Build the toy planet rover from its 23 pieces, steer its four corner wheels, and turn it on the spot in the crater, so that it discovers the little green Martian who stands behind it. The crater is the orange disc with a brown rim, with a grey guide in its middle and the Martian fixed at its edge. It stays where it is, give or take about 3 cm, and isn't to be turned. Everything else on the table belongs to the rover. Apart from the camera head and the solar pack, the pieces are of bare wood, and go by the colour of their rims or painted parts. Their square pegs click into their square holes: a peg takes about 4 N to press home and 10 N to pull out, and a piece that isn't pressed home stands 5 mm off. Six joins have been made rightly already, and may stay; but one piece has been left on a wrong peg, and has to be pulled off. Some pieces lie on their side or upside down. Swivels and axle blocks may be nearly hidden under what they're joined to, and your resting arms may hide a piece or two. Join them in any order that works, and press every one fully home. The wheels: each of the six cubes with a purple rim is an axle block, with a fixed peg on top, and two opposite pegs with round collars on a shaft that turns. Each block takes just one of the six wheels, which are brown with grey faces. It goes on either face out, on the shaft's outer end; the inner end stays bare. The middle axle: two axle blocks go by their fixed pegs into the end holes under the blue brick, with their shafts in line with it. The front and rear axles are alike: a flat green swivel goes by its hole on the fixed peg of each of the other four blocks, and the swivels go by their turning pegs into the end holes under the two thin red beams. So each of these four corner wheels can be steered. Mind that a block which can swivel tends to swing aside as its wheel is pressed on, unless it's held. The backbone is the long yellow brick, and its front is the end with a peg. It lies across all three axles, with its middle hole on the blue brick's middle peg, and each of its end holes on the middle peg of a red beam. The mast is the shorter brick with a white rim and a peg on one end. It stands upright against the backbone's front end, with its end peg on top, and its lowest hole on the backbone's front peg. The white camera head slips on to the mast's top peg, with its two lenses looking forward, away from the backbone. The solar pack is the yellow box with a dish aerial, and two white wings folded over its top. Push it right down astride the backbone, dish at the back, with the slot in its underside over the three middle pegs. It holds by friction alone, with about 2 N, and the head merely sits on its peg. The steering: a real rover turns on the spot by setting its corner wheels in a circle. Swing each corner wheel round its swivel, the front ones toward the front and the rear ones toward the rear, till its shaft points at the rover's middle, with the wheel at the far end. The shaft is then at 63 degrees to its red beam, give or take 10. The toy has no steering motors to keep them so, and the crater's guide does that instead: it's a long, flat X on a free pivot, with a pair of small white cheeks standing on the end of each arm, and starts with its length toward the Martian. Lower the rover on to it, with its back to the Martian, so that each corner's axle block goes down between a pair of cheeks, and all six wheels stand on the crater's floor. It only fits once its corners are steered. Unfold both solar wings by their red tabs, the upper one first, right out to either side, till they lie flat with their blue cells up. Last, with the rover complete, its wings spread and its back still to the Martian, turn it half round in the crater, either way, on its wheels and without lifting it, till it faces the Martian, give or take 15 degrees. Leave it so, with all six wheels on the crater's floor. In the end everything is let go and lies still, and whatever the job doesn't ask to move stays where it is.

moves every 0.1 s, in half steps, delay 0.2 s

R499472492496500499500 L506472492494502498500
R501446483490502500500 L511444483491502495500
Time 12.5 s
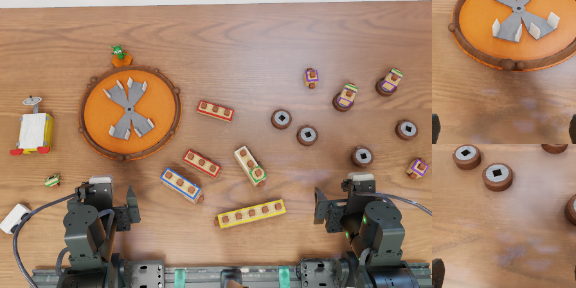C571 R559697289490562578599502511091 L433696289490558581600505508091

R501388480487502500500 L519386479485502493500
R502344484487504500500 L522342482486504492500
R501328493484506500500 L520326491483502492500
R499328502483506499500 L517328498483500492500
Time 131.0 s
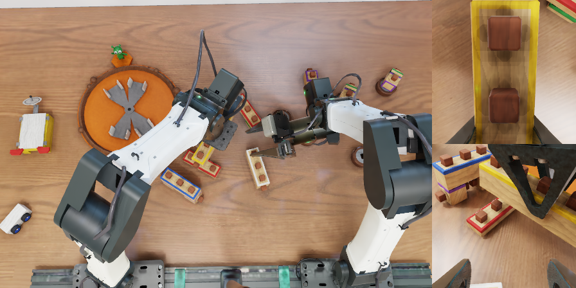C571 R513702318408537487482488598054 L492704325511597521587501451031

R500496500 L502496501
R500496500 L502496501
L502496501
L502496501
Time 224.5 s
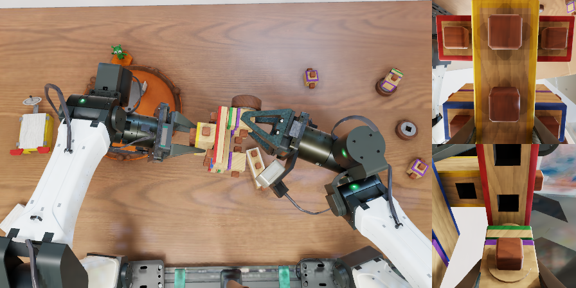C571 R505640310407491535504401486031 L488658303594535496510485598031

R502500497
R502500497
hold
hold
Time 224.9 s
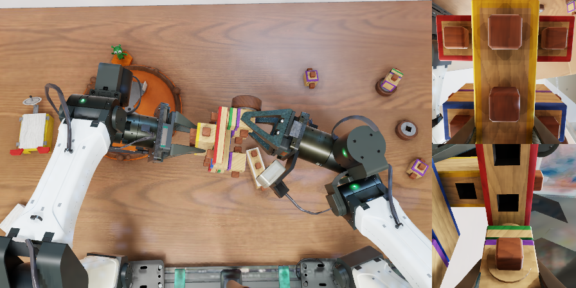C571 R505640310407491535504401486031 L488658303594535496510484598031

hold
R500500500504500501490 L500498497494498501490
R500500500508502499490 L499498494489498501490
R499502502518502499490 L500496487480498502490
R499504502525504497490 L500498484473496505490
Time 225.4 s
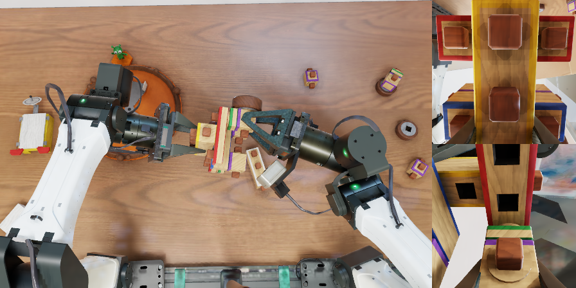C571 R505640309406491534504401485031 L488658303594535495510486598031

R499508504531504496490 L498500483468496505490
R499514504532506495490 L496504482462496506490
R498516506533506493490 L498502483462496506490
R498516506533508493490 L498502483465496505490
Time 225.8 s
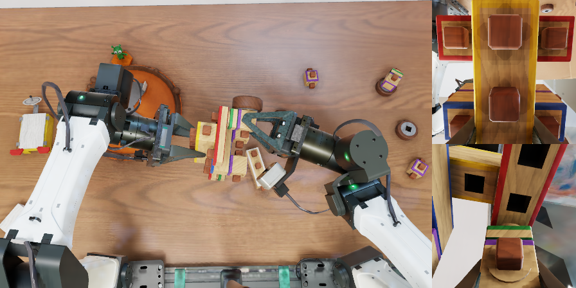C571 R505638309407485533504405470031 L488655299593534491510500600031

R498514506535506495490 L498500483464496507490
R499514504535506495490 L498498483462496506490
R499516504533506493490 L500498484462496506490
R499516504532506495490 L500498484464496507490
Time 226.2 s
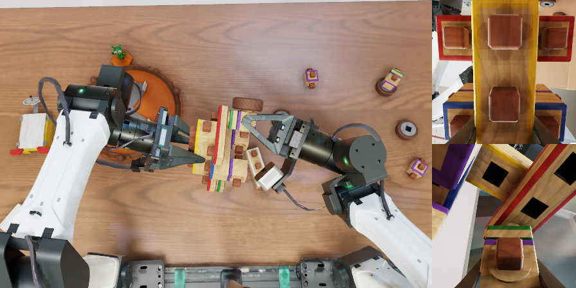C571 R505638309407481531502412452031 L488653296593534486508518598031

R499514504528506494490 L500498487468496505490
R499516504522506495490 L500500490472496506490
R499516504514506496490 L501504493479498504490
R499516504507504498490 L501506496485498503490
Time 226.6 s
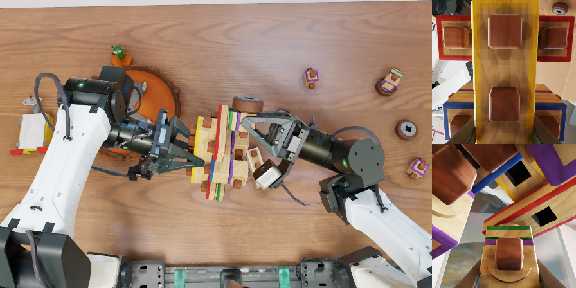C571 R505638309407478529500421439031 L488651294593533482506532594031

R499516504 L500508497490498503490
R499516504 L500508497490498503490
R499516504 L500508497490498503490
R499514502 L500508497490498503490
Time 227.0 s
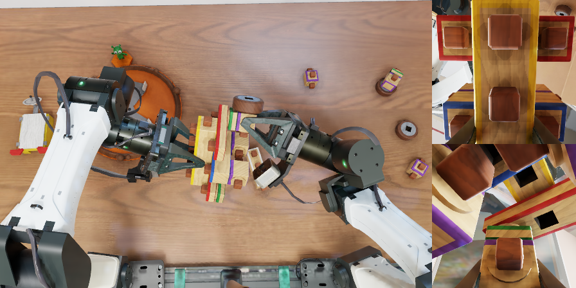C571 R505638309407477529499423436031 L488651294593533482506535594031

R499512502 L501508498493498502490
R499508502 L501506498
R499506502 L500504497
R498504499 L500504497
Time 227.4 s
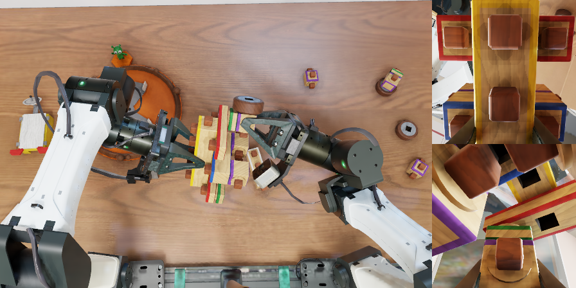C571 R505639309407477530498423436031 L488652294592534481504538592031

hold
hold
hold
hold
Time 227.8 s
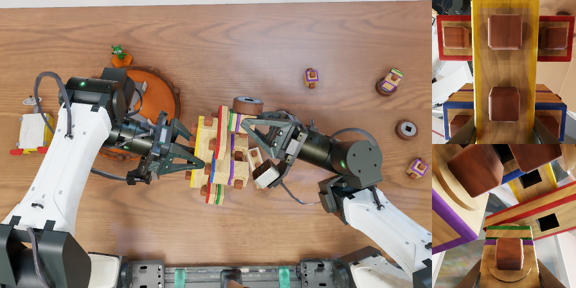C571 R505640309407478530498423437031 L488652294592534481504540592031

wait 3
R502500501
L500500500499500502490
hold
hold
R500500500500500500520
R500500500500500500520
R500500500500500500517
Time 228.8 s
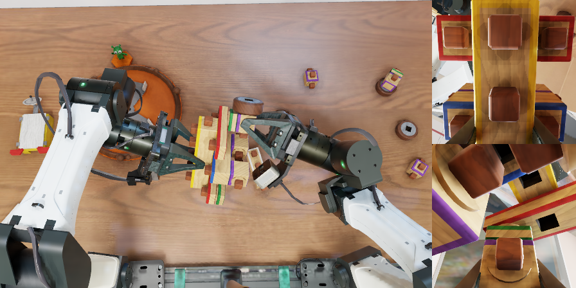C571 R505640309407478530498423437033 L488652294592533481504540592031

hold
hold
hold
hold
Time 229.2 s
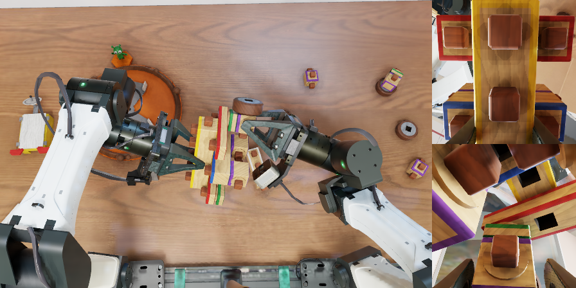C571 R505640309407478530498423437050 L488653294592534481504540591031

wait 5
R514504496
R529508492
R553514488497500500500
R566512481495500503500
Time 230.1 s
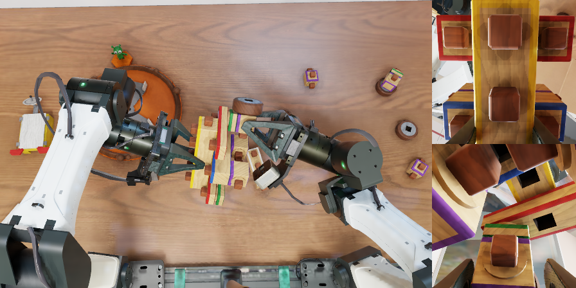C571 R507641309407478530498423436050 L488653294592534481504541591031

R567514505477504510500
R562518531456508516500
R559526577431518532506
R561532610416528545506
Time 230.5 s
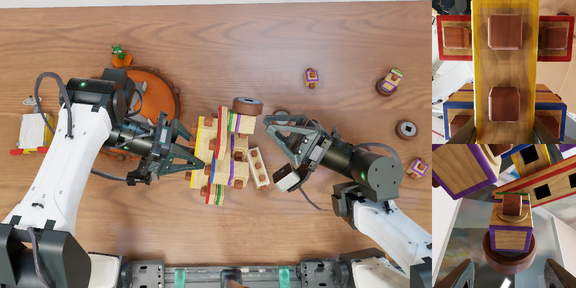C571 R518642310410475537497420440050 L488653294592534481504540591031

R574538632407540559506
R589534642411548567500
R602536645416554574500
R615542642419558579500
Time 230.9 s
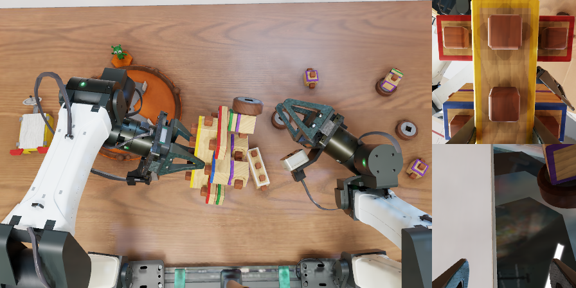C571 R527652326423480560510402480058 L488652294592534481504540591031

R626554631426564584506
R634560621430568588506
R643574606439572590505
R652578595448576591500
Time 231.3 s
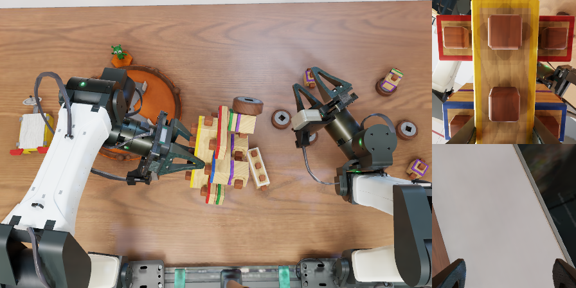C571 R543665344451490587544411514064 L488652294592534481504540592031

R658588577455580592505
R662592562462584593500
R665598539474588591505
R668602523482594588500
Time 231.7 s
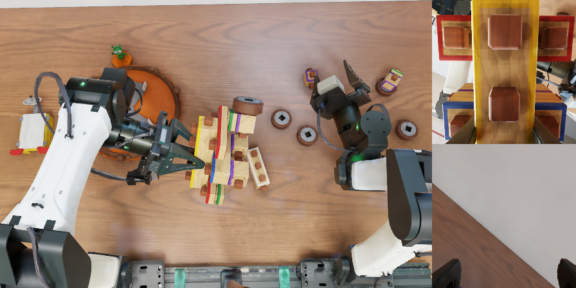C571 R563682356489506599581442512069 L488652294592534481504540592031

R664604502491596582500
R661600487499598576500
R635582477504588562500
R614564473510578549500
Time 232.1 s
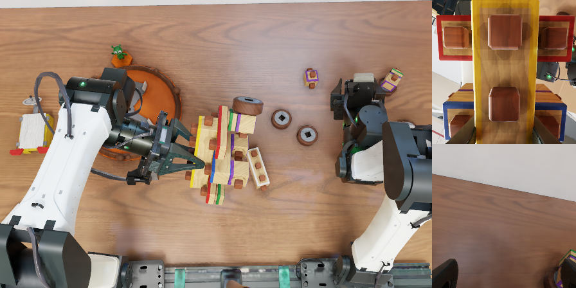C571 R584702356529523593594477476072 L488652294592534481504540592031

R574528484514552531500
R546510493512532517500
R528498500508518509500
R519496505506512505500
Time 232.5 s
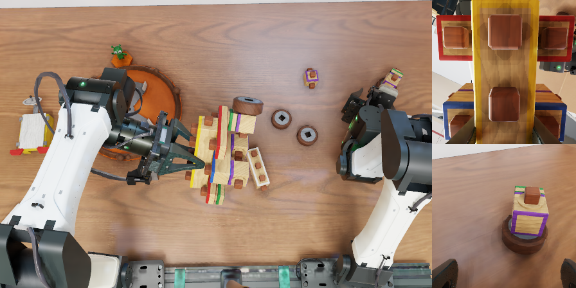C571 R595710353550530582586494450072 L488652294592534481504540592031

R518496506505510504500
R515496507503508502500
R512498504502506501500
R507500501
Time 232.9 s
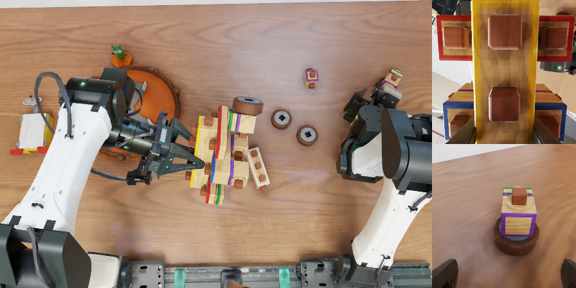C571 R597710353552529580584497446072 L488652294592534481504540592031

hold
hold
hold
hold
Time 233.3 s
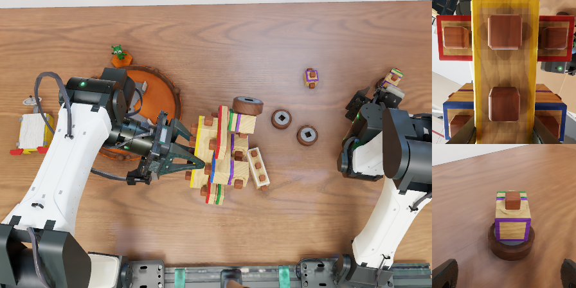C571 R598710353554529579583498445072 L488652294592534481504540592031

hold
R507502511
R515502520501500498500
R525502533504500498500
R529504541
R528508545
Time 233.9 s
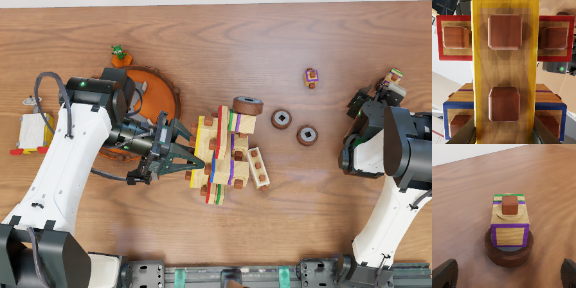C571 R601710356556528578582498443072 L488652294592534481504540592031

R524508547501494498500
R516508541500492497500
R510510533500492497500
R501506521498492496500
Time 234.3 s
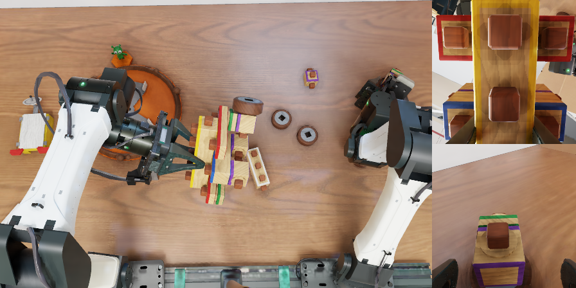C571 R607712363557526578581499441072 L488652294592534481504540592031

R494504513497492498500
R491500508497492498500
R492498507498492499500
R492498507500492497500
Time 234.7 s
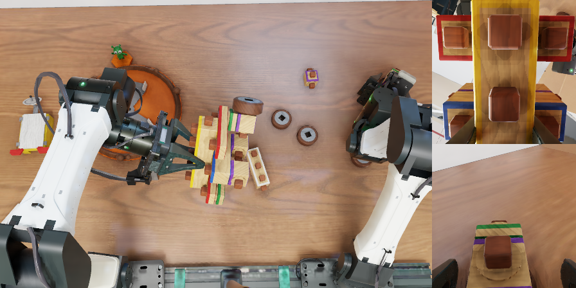C571 R608713365557527578581499441072 L488652294592534481504540592031

R492498507500494497500
R493498505
R495498503
R496498502
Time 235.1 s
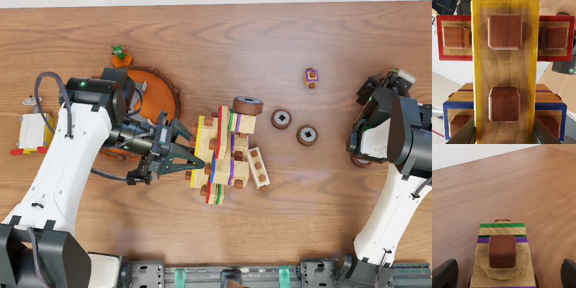C571 R608713365556527579582498443072 L488652294592534481504540592031

R496498502
hold
hold
hold
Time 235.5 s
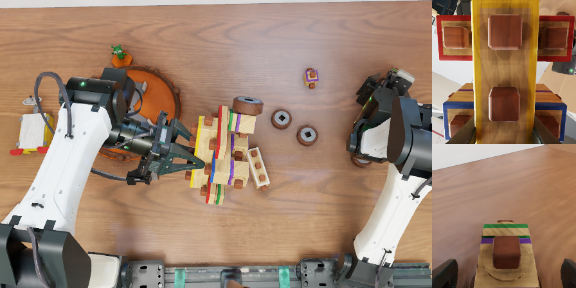C571 R608712365555526579582497444072 L488652294592534481504540592031

hold
hold
R500500500500500500460
R500500500500500500460
R500500500500500500460
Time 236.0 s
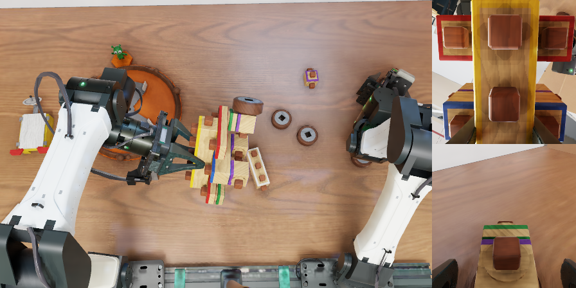C571 R608712365555526579582497444051 L488652294592534481504540592031

R500500500500500500467
R500502500499500502470
R500502500499500502470
R500500500500500500470
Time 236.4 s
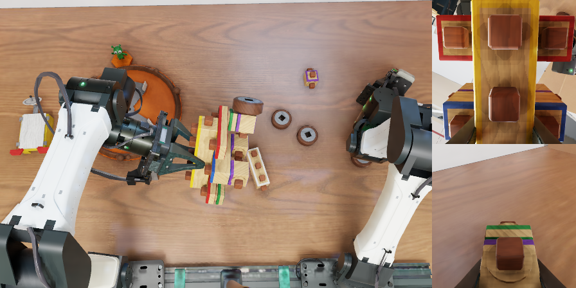C571 R608712365555526579583497444031 L488652294592534481504540592031

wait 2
R500490500 L498506512518504499490
R500478500 L497510523536506500490
R495450496 L493516541562512503490
R492422491 L487520551580516505490
R462396483507488498490 L482520562593520508490
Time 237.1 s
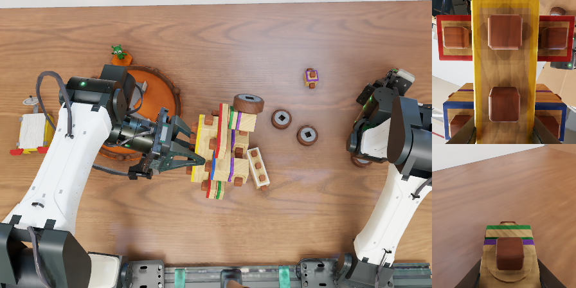C571 R607712365555528579583497444031 L488654297592536485506525597031

R431380478512474497490 L477522568599520510490
R381386482515450494490 L474516574603520512490
R347398491515430491490 L473512573602520517490
R328404486517418485490 L470506560584518516490
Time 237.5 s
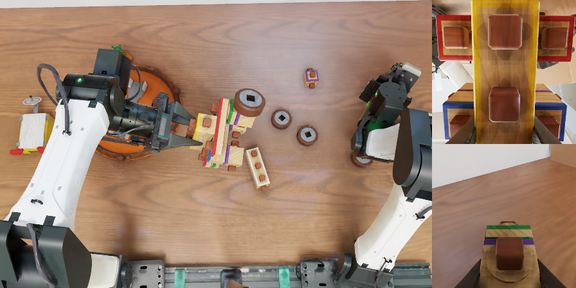C571 R600697362547525584587498452031 L486656309590543497515474595031

R320402480519412482490 L467502548567514515490
R316402462522410479490 L470502532544508512490
R314406445526408477490 L474500520528506510490
R319412423527408476490 L481498511518504506490
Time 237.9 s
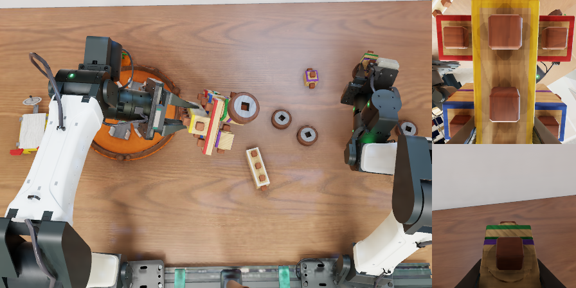C571 R575684360510516598599495491031 L482657317588547507524443579031

R324420407528408474490 L488500506511502506490
R332426387533410475490 L490500503506500505490
R337432371535410475490 L492500501
R348446354537412473490 L492500501
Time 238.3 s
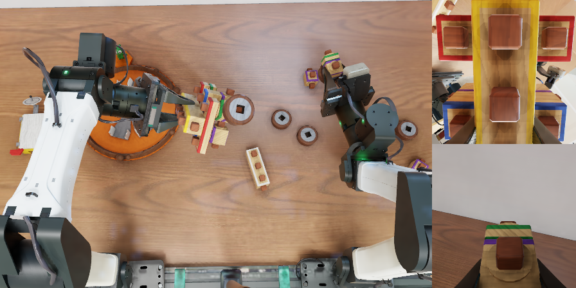C571 R550671349467503594593482533031 L481656318588547508526439575031

R361452341540412473490 L492500501
R376462328544412474490 L493500502
R388472317545412475490 L494500501
R399486321543418475490
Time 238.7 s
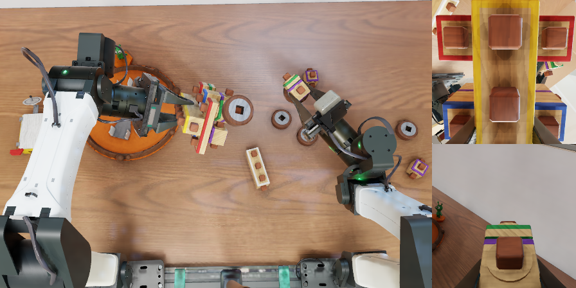C571 R529662328430493571567463564031 L480657319587548508527439575031

R408494330540424478490
R414496373534444483490
R419498415523462487490
R438498456513482493490
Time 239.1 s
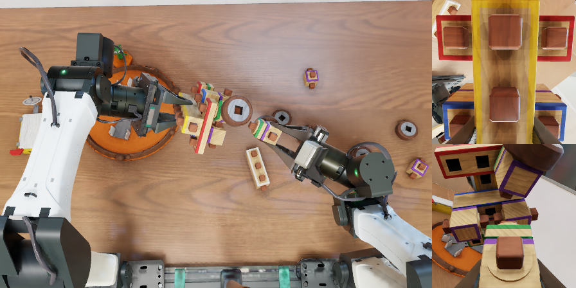C571 R513658305407490534533442574031 L480657319587549509527439574031

R457486484514494498490
R479476504513504503490
R491482508508506503490
R497488508504506501490
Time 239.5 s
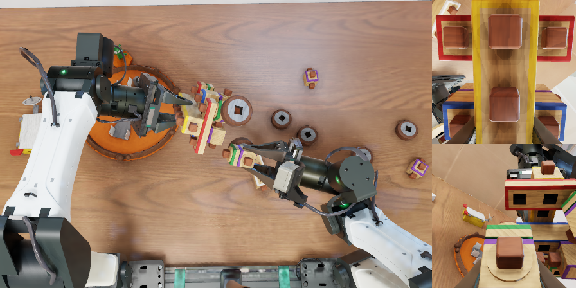C571 R505659298403493523523438575031 L480657319587549509527439574031

R498488506504506501490
R499488504504504501490
R500484503506504502490
R499486502505502504490
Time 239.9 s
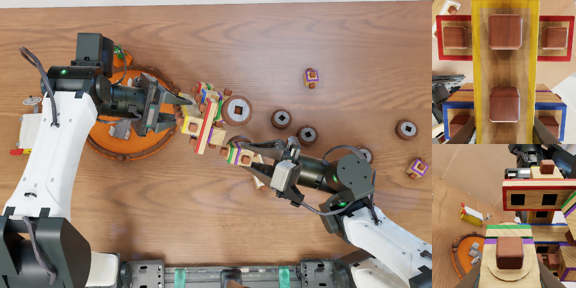C571 R504660299403493525523438575031 L480657319587549509527439574031

R500490500
R500494500
hold
hold
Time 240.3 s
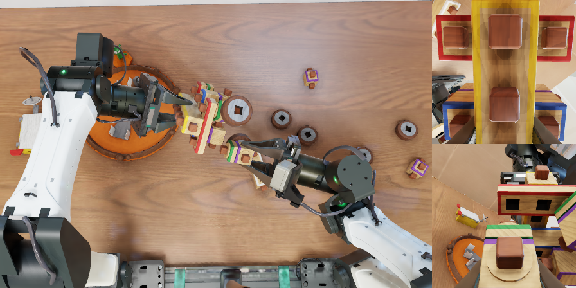C571 R504658299404492526525437574031 L480657319587549509527439574031

hold
R495496503
R487494507498500503490
R480494509
R476500511495500503490
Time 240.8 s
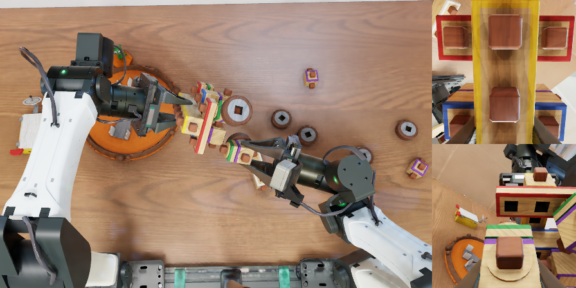C571 R503657299404490525525436573031 L480657319587549509527439574031

R479502511
R480502509
R489504507
R495506506
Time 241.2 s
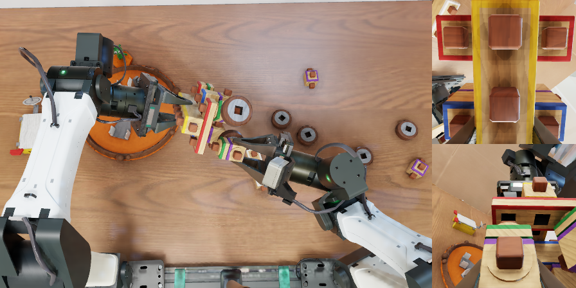C571 R499655300404488524526437573031 L480657319587549509527439574031

R498512506494502498490
R498512506495502496490
R499512504495502496490
R499510504
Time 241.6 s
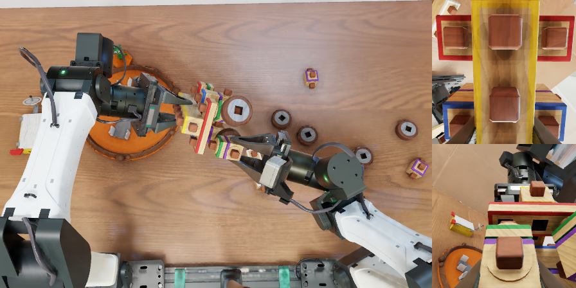C571 R499655300404488525527437573031 L480657319587549509527439574031

R499506502
R499506502
R500504500
hold
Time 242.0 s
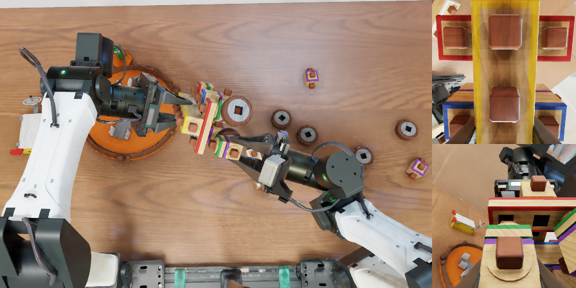C571 R499656301404489526527438574031 L480657319587549509527439574031

hold
hold
hold
R497498500
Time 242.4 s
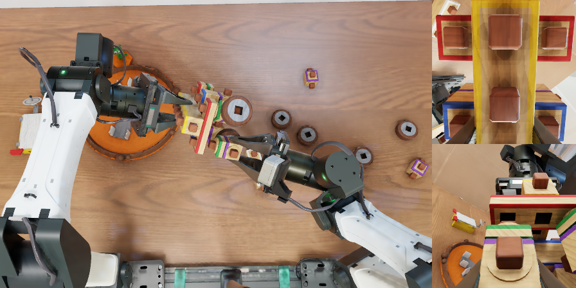C571 R499656301404490526526438574031 L480657319587549509527439574031

R494498501
R492496501
R490496500
R493498502
R496498502
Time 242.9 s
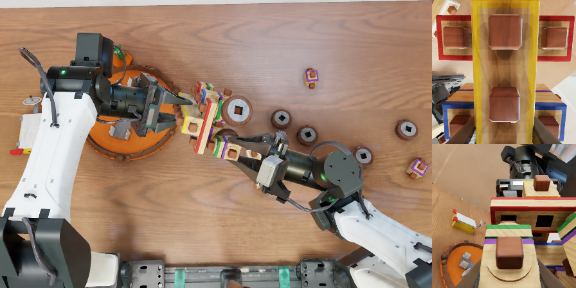C571 R498656301404490525526437574031 L480657319587549509527439574031

hold
hold
hold
hold
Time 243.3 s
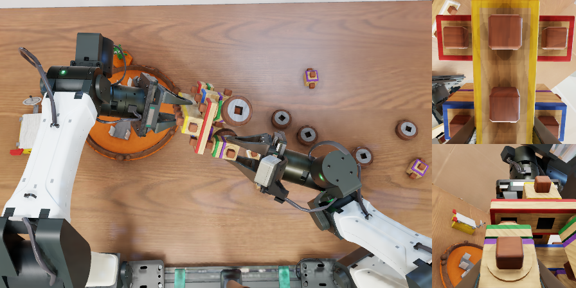C571 R497656301404490526526437573031 L480657319587549509527439574031

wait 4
R497502500
R494502501
R494500501
R496498502
R496498502
R496498502
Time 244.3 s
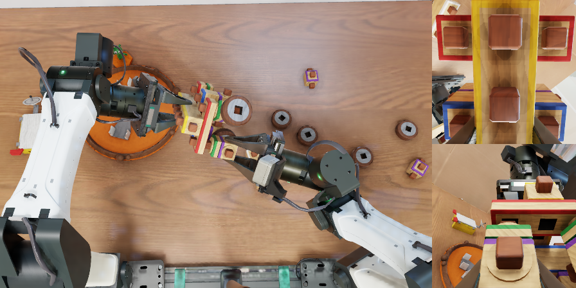C571 R497656301404490526526438574031 L480657319587549509527439574031

R496498499
hold
hold
R498496499
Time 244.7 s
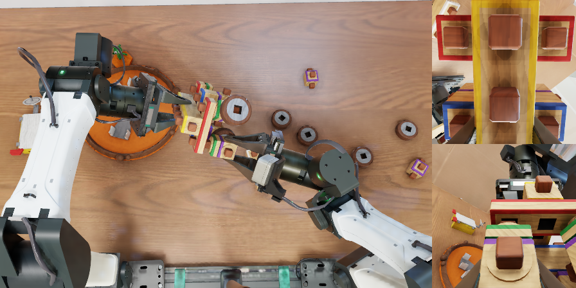C571 R496656301404490526526438574031 L479657319587549509526439574031

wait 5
R496496499
R494494498
R493492499502498501490
R491490498
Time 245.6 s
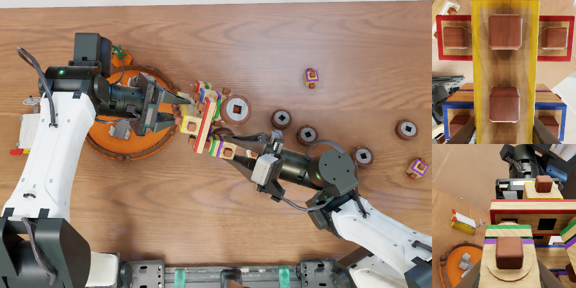C571 R496656301404490526527438574031 L479657319587549510526439575031

R492490497 L504500498
R492490497 L506500499
R495492496 L507500498
R495492496 L507500498
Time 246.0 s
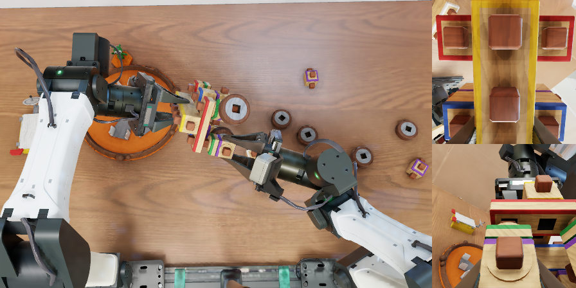C571 R496656302404491527527438574031 L478657319587549511526439575031

R495492496 L507502498
R495492496 L507500498
R495492496 L507500498
R495492496 L507500498
R501494496 L507500498
R509496495 L507500498
R519502495 L507500498
R532508495 L507500498
R538516494498498499490 L507500498
R542528495494502498490 L499504502
R535528495491502498490 L495506503
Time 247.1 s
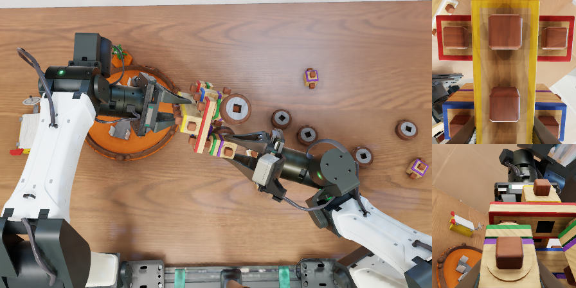C571 R497654301404489525526436572031 L480656318588547509526438575031

R524524489491500498490 L495506503
R519518489493500499490 L496504502
R517518491493500499490 L498504503
R516520492493500499490
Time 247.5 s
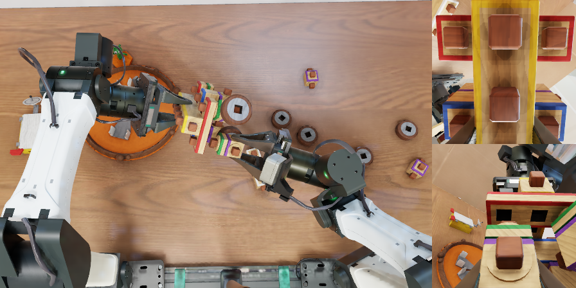C571 R500655302404489525526436572031 L480656319587548509526439575031

R516520492493500499490
R512516494494500498490
R507508498
R504502498
